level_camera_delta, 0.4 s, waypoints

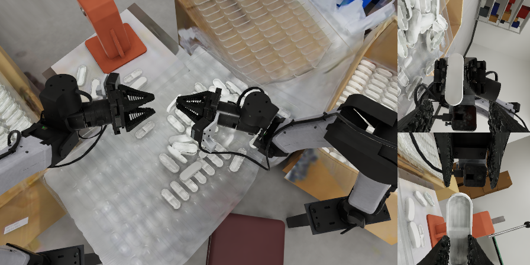R -43 660 312, -96 0 27, 9 -94 33, 18. L -115 636 296, 93 22 28, 13 -94 32, 48. Camera 830, 0 94 34, 100 0 0

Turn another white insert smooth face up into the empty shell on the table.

R498489502503500504496 L500499500500500500501
